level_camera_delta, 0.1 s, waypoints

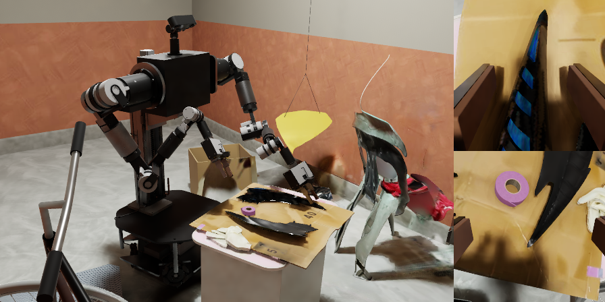R 2 730 1709, 45 76 -47, -32 -35 -88, 74. L 383 850 1712, 51 77 -39, -60 0 -80, 45. Camera 902, 0 34 94, 100 0 0

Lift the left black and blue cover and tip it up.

R511504508517502492500 L504513497500500500501
